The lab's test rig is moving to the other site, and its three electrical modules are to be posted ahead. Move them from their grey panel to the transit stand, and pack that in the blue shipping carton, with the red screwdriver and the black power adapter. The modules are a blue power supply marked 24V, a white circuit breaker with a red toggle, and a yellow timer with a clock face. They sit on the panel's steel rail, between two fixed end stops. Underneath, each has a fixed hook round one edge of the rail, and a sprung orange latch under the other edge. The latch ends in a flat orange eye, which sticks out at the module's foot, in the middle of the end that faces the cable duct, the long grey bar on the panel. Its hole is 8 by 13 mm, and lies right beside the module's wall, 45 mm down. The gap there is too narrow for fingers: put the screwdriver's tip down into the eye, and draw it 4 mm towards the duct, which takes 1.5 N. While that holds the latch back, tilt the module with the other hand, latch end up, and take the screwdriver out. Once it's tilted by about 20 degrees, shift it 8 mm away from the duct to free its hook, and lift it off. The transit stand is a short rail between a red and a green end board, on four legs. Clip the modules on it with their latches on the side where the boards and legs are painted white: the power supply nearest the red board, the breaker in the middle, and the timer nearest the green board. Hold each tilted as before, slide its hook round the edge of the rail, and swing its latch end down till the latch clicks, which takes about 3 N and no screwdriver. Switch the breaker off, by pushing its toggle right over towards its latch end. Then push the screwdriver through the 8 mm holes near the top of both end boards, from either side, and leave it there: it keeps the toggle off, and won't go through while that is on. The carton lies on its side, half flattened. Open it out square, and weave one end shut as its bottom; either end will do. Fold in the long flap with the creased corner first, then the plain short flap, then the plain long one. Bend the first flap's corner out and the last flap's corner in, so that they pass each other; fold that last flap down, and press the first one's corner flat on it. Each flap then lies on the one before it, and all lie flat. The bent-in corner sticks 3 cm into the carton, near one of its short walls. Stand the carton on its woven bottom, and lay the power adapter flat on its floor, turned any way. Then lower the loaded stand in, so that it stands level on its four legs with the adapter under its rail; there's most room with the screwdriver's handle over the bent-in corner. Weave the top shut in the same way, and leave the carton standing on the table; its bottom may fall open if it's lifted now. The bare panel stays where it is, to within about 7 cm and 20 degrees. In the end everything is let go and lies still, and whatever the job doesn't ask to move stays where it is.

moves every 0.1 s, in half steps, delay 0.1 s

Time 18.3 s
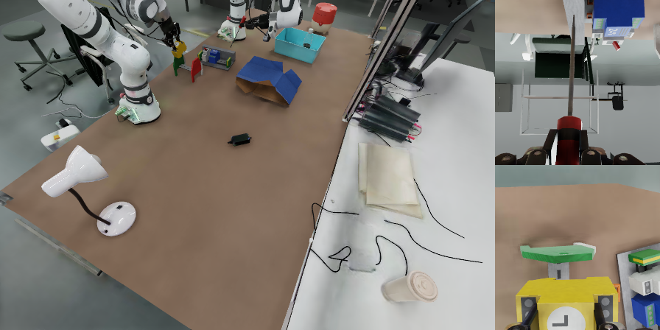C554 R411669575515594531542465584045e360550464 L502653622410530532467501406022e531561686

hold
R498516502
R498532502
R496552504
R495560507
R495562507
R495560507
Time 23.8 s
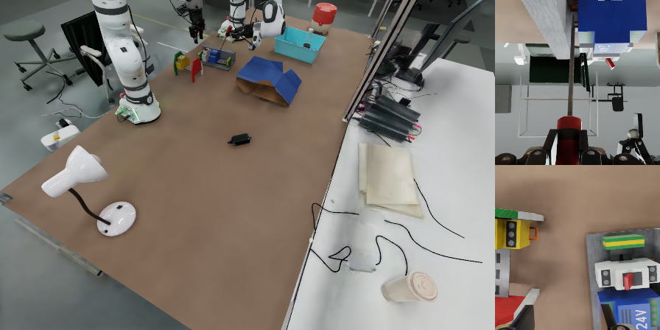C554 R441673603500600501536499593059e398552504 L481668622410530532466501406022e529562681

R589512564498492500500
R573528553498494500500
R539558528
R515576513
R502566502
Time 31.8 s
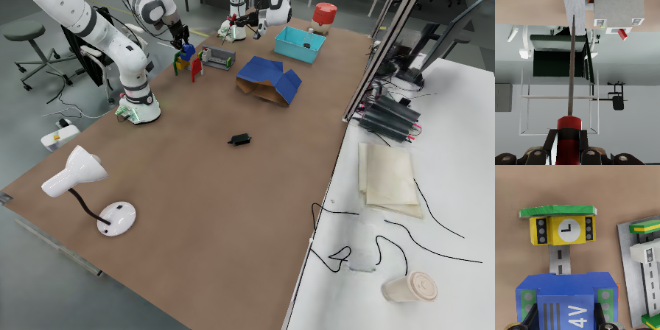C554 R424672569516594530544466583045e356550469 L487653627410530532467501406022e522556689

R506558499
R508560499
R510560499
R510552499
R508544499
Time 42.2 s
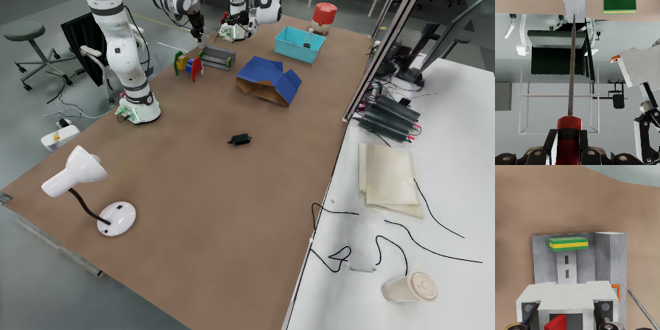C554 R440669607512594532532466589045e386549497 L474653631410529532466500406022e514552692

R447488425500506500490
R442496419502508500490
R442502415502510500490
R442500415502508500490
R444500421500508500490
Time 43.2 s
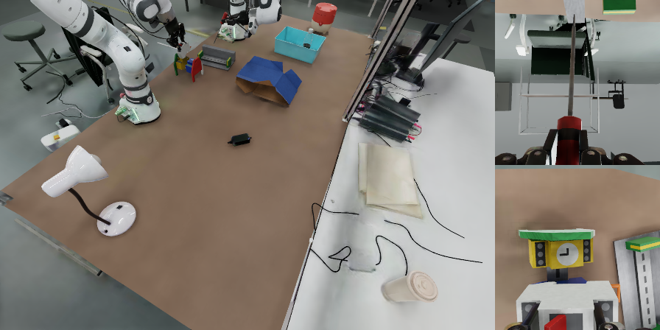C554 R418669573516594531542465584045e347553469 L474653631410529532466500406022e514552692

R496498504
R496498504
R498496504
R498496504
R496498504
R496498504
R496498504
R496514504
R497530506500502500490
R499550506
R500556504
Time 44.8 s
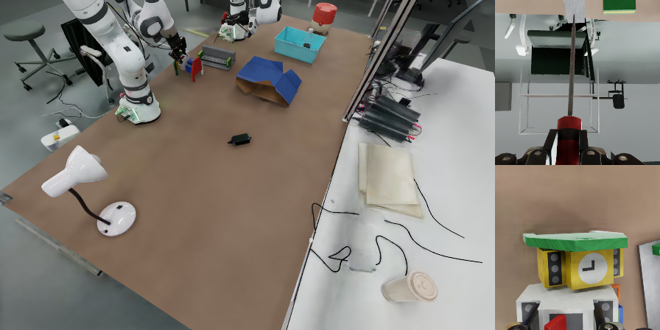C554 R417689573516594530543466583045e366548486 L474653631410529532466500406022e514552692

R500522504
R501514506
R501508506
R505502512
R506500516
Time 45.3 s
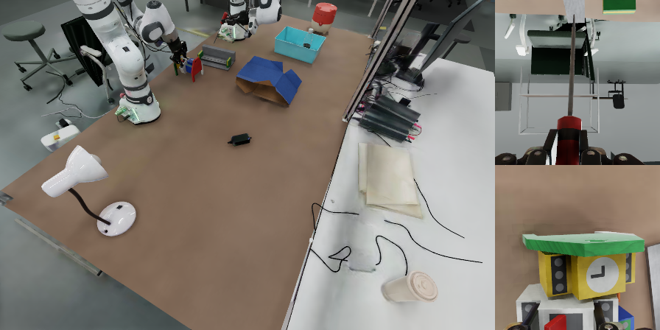C554 R418693574516594530543466583045e372547492 L474653631410529532466500406022e514552692

R506498518
R506498518
R505498514492500505490
R503500512487500507490
R505500512481500510490
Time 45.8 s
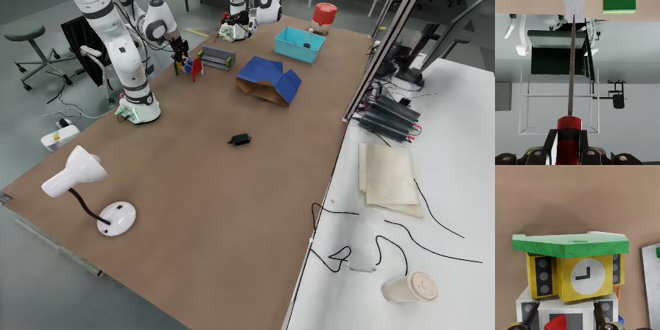C554 R419693577514596526544471585045e372548495 L474653631410529532466500406022e514552692

R505500514479500510490e492506519
R505502514479500512490e504504524
R505502514481500510490
R503502512483498508490
R503504512483498508490
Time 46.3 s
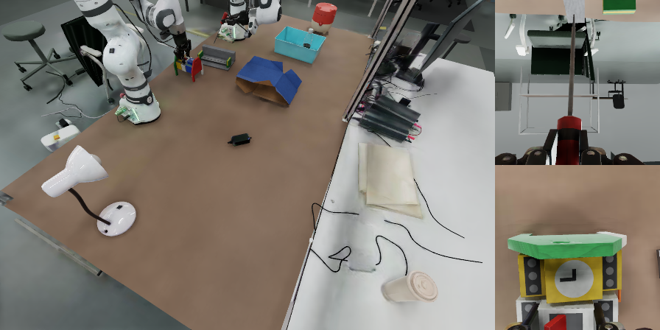C554 R420693579506599510545489588045e374549498 L474653631410529532466500406022e514552692

R505504512485500510490
R505504510487500509490
R503502508494500505490
R501502506
R500500500500500500490
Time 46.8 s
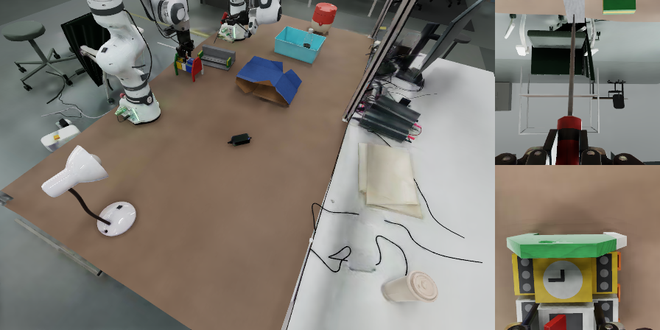C554 R421693580499600498546502589045e391549498 L474653631410529532466500406022e514552692

hold
hold
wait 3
R500500502
R502500504
R502502504
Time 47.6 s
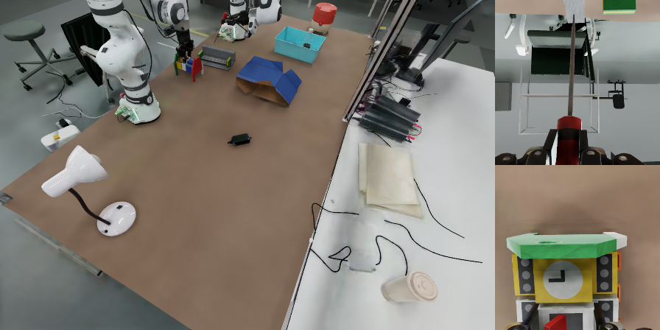C554 R421693580499600498546502589045e391549498 L474653631410529532466500406022e514552692

R502504502504500500490
R500504502e494500501
hold
hold
hold
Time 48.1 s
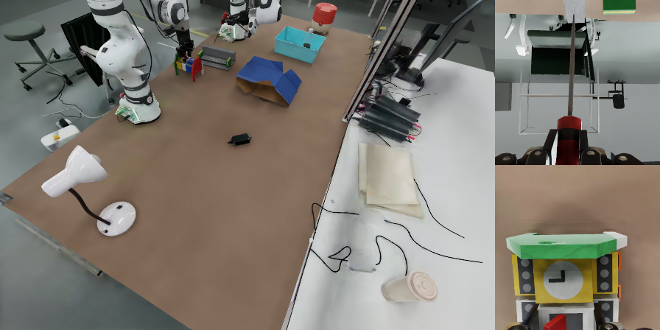C554 R421693580500600498546502589045e391549498 L474653631410529532466500406022e514552692

hold
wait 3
R502502502502500502514 L506496497492500501490
R500502502502500502514 L512494495486504503490
R500500502502500500514 L519490492480506504490
R500498500502500500507 L524490494478508504490
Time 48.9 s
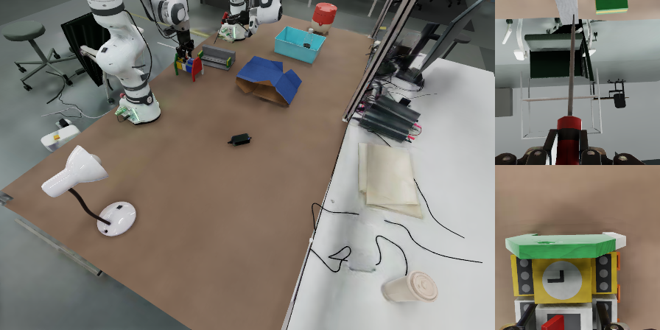C554 R421694580499600499546501589059e391549498 L475652630410531531464491407022e514552692

L525490494476508504490
L524488494476508504490
R500486500 L521488492476508504490
R500470498 L522488494476508504490
R501470506 L524490496478508504490
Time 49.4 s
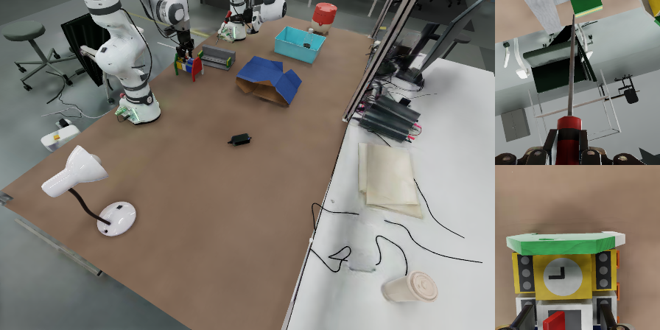C554 R422692580499600500547501589058e386549499 L480650627411534530459471413022e514552692

R496480517 L526490496478508504490
R513498515 L524488494476508504490
R518498520 L521488492476508504490
R506498525 L522490494476508504490
R508500523 L524490494476508502490
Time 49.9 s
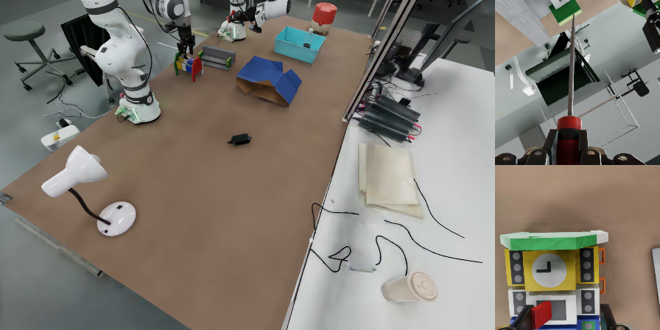C554 R423689584499600499546501589058e383549500 L485648625411536529455451425022e515552693

R514498525e610512477 L522490496480508502490
R512502523 L518490496482508502490
R508494515 L510494501490504503490
R503494510 L506498503
L502500504
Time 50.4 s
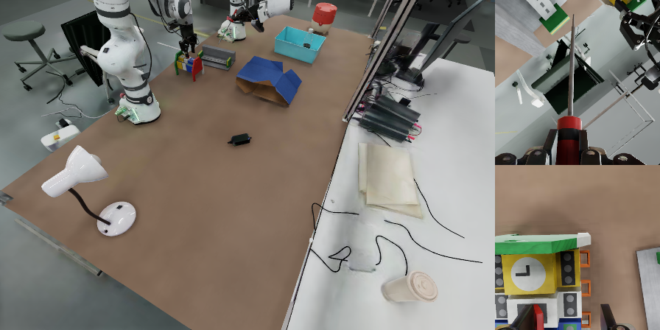C554 R425689588499600499546501589058e401551497 L489646623412539528453440436022e515552693

hold
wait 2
R502482500
R502466500498500498500
R516446500493502487500 L501500494494504501490
R526436501488506477500 L503504486488506501490
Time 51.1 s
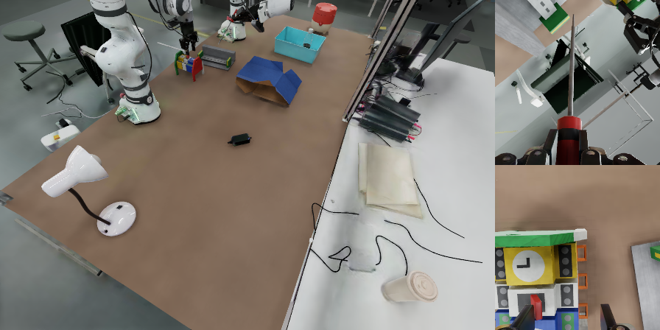C554 R427684588501600499547501588058e393550497 L489646623412539528453439436022e516552693

R554436473492526477500 L507510467474514503490
R574448439498542484500 L508514453460518506490
R577464404503550494500 L509514445456522506490
R544472395504554500500 L509514445454522504490
R517472388506560501500 L511516445454522504490
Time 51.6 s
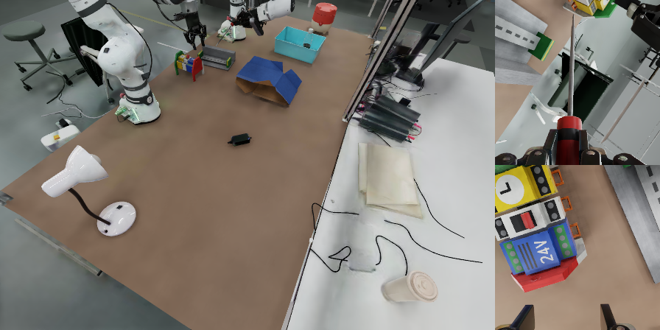C554 R443671574514599491573495568058e363551500 L491649613414543528449421466022e521555689

R517476382508562503500 L509516445454522506490
R518480378511564505500 L511516445454522506490
R518478380511564505500 L511516443454522506490
R517478382509562505500 L509514445454522504490
R517478382509562505500e467516493 L507516445454522504490
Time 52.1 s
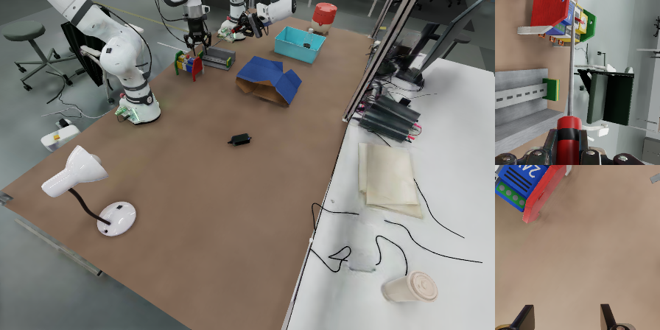C554 R449664543507600493599494513058e346555496 L493653598417550524452414515022e527561682

R523480389511562507500e482510502 L506520441452524505490
R526482397511562507500 L504522441452526507490
R533486408511564505500 L502528440452528507490
R536488416510564503500 L500530440450528505490
R541490428512564503500 L498532436448530503490
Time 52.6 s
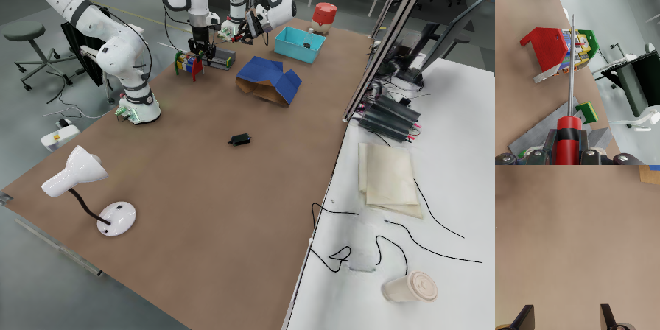C554 R457659515500600501588500453058e344557499 L493659582419556520467429562022e533569675

R544492437513564505500 L494536436448532503490
R553496451513564505500 L492542434448534503490
R558498454512564503500 L491546433446536501490
R560498458514566501500e560478492 L489548433446536499490
R558498456514566501500e557480486 L485550431446536501490
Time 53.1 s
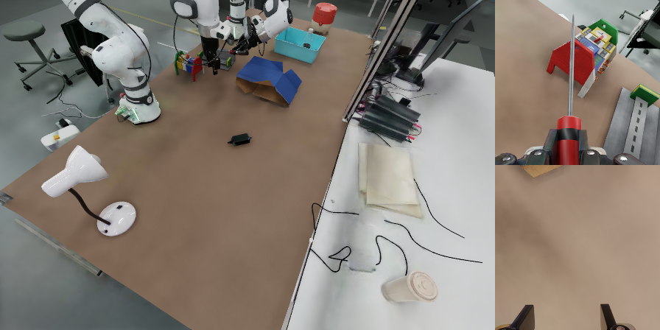C554 R473658497503599513537511408058e357553503 L491671564424564515498475597022e538581665

R551498463512556501500 L485552431446538501490
R545498469508546501500 L487552431446538501490
R529498485506530501500 L484546437448534501490
R517500492504518502500 L481544446452532501490
R508500497502508502500 L476532478466524499490
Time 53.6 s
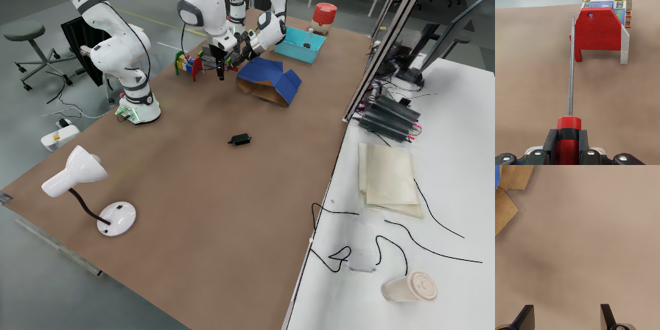C554 R482657490508598519501519402058e367550501 L486684547427568507531524592022e539593657

R504500502 L468518501478516498490
R500502504 L468508517484512498490
L472510519488508497490
L487506511494504499490
L498500504
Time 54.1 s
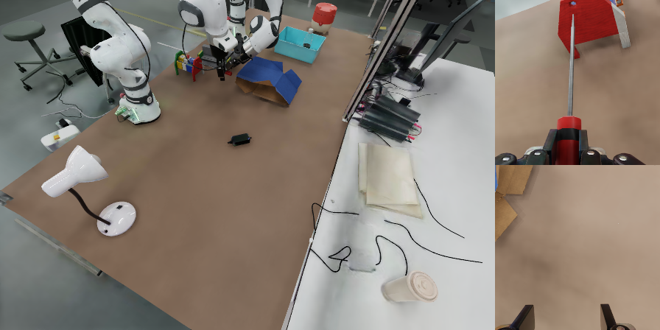C554 R483657490509598519500519402058e368550500 L478689549428570506541535584022e539594656

L504496500
L504496502
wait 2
L496496502
L492494503
L488496505500502498490
L488496503
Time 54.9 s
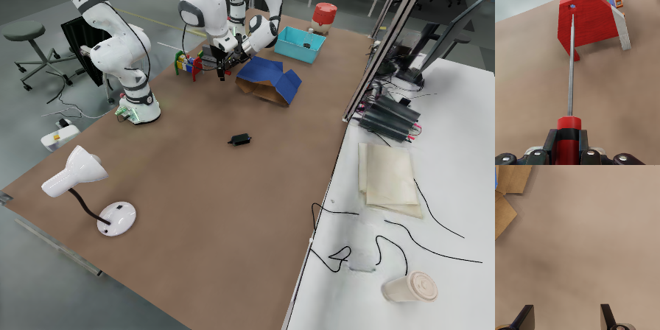C554 R483657490508598519500519402058e368550500 L477688550429570506542536584022e539593657

L488498503
L488498503
L488500505
L487498507
L487498507
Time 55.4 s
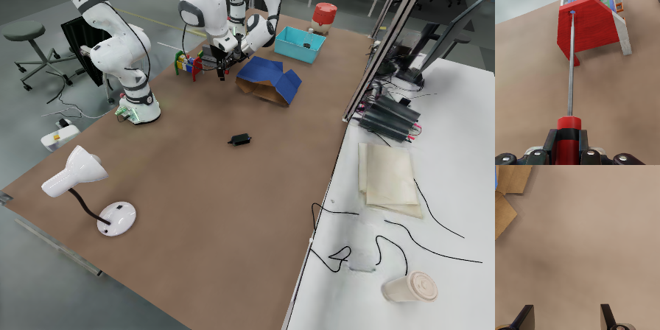C554 R483657490508598519500519402058e368550500 L474687551429570506542535583022e539593657

L487498507
L492500505
hold
hold
hold
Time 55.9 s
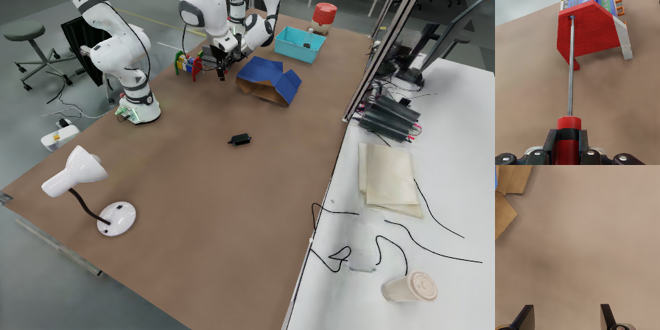C554 R483657490508598519500519402058e368550500 L472687552429570506542535584022e538592657

hold
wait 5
L488498505
L477498510
L469500515500502498490
L469500517
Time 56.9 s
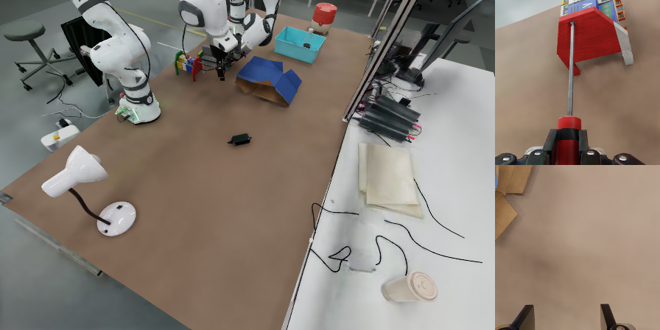C554 R483657490508598519500519402058e368550500 L469687553429570506542535583022e538590658

L468500517
L464500520
L462500520
L464500520
L464500520
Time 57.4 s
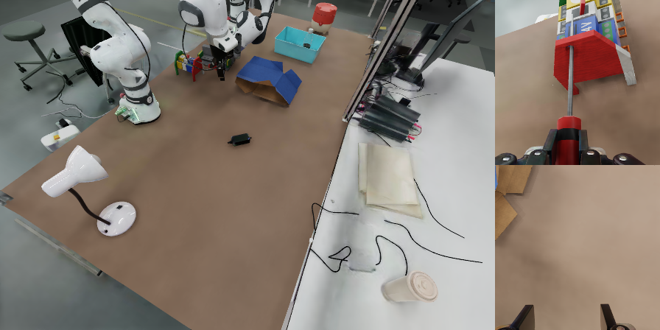C554 R483657490508598519500519402058e368550500 L458687559430571507543535583022e536587658

L464500520
L464500520
L466500517
L469500515
L471500513
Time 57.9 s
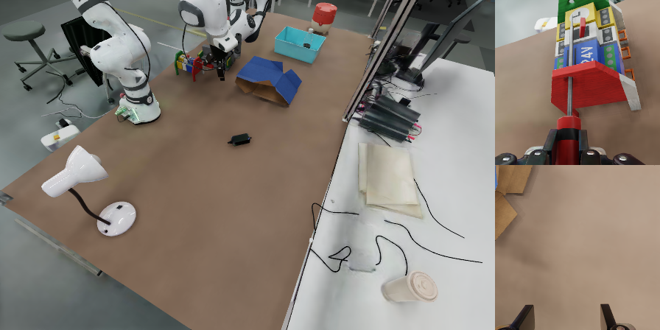C554 R483657490508598519500519402058e368550500 L449687564430571507543535583022e535585659

L485500508
L496500500
hold
hold
hold
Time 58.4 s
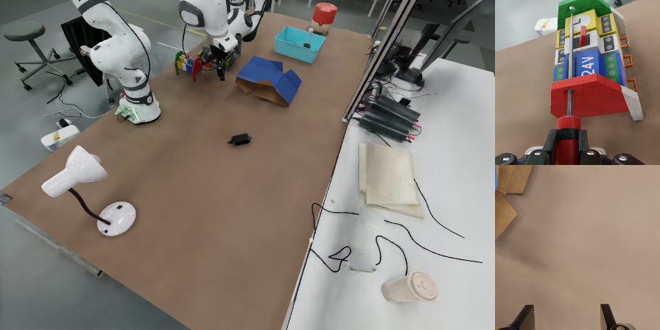C554 R483657490508598519500519402058e368550500 L447687565430571507543535583022e534584659

hold
L496500502
L491500507504500498490
L487500507
L487500507
L491502507
L491502507
L487500507
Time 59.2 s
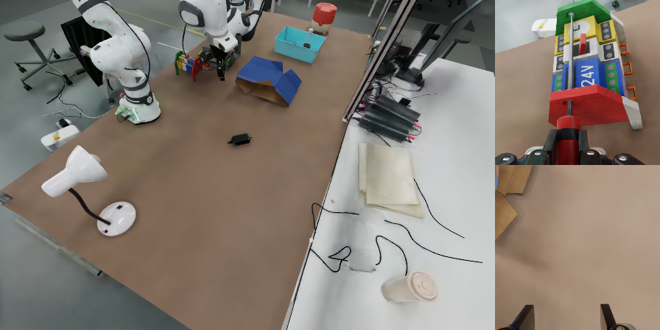C554 R483657490508598519500519402058e368550500 L445687566430571508544533584022e533583659

L483500510
L487500507
L490498505
L494498505
L496500502
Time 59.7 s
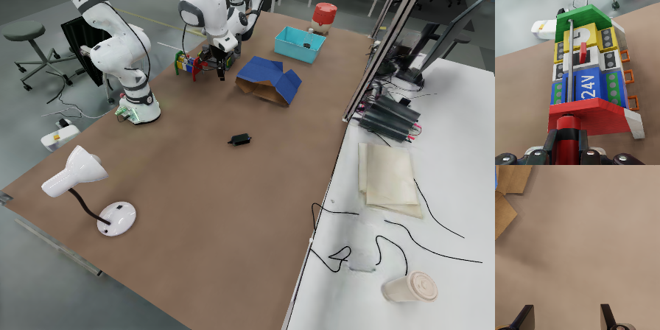C554 R483657490508598519500519402058e368550500 L441687568430571508544533584022e532583659

hold
hold
hold
L500500500500500500520
L500500500500500500520
L508486499500500500520
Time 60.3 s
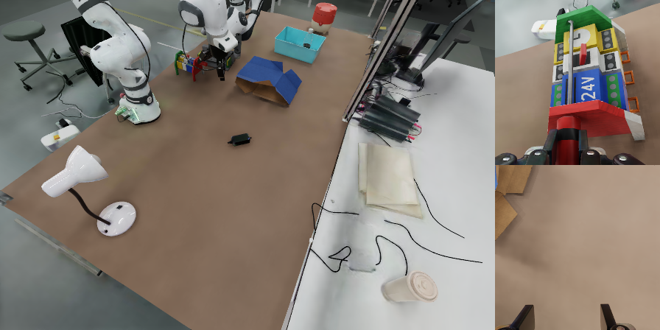C554 R483657490508598519500519402058e368550500 L441687568430571508544533584029e532582660

L514474499500500500513
L530446499
L540428498
L562430492502486502500
L573444487504474504500
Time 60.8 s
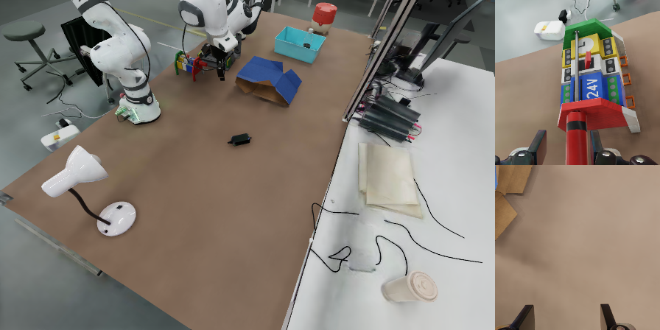C554 R483657490508598519500519402058e368550500 L448675566430571506542533585042e534578665

L595474483509454507460
L608486475511440509460
L618494475511434509460
L614492477513434509470
L614492471511434507480
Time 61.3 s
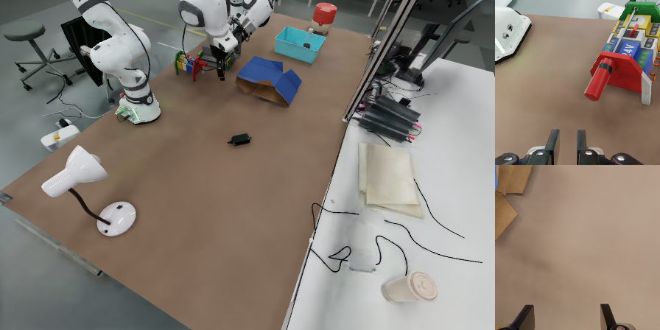C554 R483657490508598519500519402058e368550500 L477669560429567477493525597014e540570679

L614492471511434507491
L614494473513434509500
L616492471513436509500
L616492469513436507500
L614496469513436507500
